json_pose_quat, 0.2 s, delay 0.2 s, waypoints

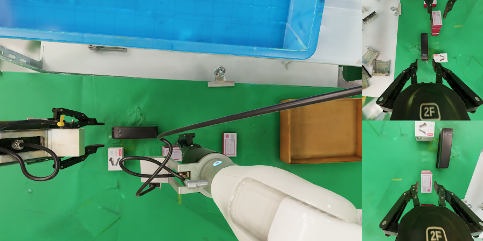R 372 -57 71, -1 17 -98, 100 3 0, 49. L 430 132 95, -1 -53 -85, -100 1 0, 46. Camera 467 -11 679, -1 -9 -100, -2 -100 9
{"right": {"position": [0.372, -0.057, 0.071], "rotation": [0.062, -0.694, -0.715, -0.060], "gripper": 0.049}, "left": {"position": [0.430, 0.132, 0.095], "rotation": [0.196, 0.676, -0.684, 0.192], "gripper": 0.046}}

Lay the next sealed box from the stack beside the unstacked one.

{"right": {"position": [0.372, -0.056, 0.061], "rotation": [0.065, -0.697, -0.711, -0.057]}, "left": {"rotation": [0.196, 0.676, -0.684, 0.193], "gripper": 0.047}}
